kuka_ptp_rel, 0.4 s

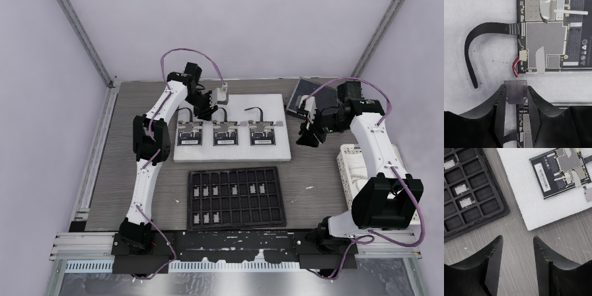R joints -4 85 77 -65 -46 -65, 302 -223 208, 26 70 -66, 93 -36 -2, 33. L joints -17 145 135 -65 34 69, 496 85 67, 6 -60 -80, -100 -2 -6, 24. Camera -168 15 963, 50 2 -87, 0 -100 -2

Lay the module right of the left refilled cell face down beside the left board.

R: GRIP(32.2)
L: PTP_REL {A1 -0.08, A2 0.06, A3 0.05, A4 -0.23, A5 -0.42, A6 0.18}
L: GRIP(12.9)
